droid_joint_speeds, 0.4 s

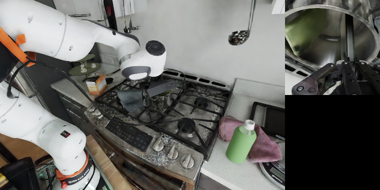R joints 20 -21 -26 -144 34 138 -99, 497 30 164, 32 49 -81, -91 39 -12, 8. Camera 53 -485 583, 49 67 -56, 76 -64 -10

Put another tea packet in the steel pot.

[0.01, -0.01, 0.00, -0.03, 0.02, 0.06, -0.05, 0.90]
